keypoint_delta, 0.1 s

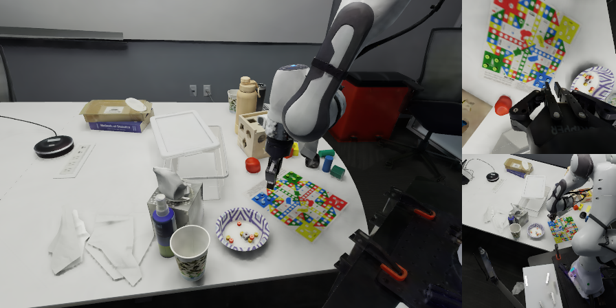R 143 500 587, -2 100 -5, -38 -6 -92, 18. Camera 590, 2 56 83, 100 -4 0

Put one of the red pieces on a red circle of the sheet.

R454501454521498501484501518
